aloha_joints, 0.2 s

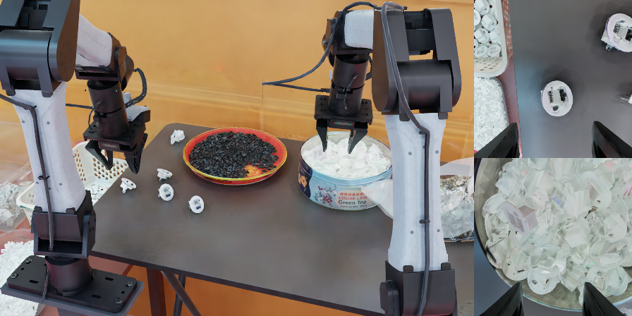R joints 23 116 101 -66 -1 13, 391 -93 118, 13 7 -99, 17 -98 -4, 45. L joints 11 89 54 -47 2 11, 283 310 65, 16 0 -99, 1 -100 0, 54. Camera -563 -185 648, 82 25 -51, 29 -96 0
[0.198, 1.549, 0.951, -0.819, 0.034, 0.186, 0.55, 0.404, 2.026, 1.756, -1.150, -0.011, 0.234, 0.45]

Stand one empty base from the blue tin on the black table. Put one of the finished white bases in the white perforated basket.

[0.198, 1.549, 0.951, -0.819, 0.034, 0.186, 0.54, 0.410, 2.034, 1.774, -1.145, -0.021, 0.235, 0.45]
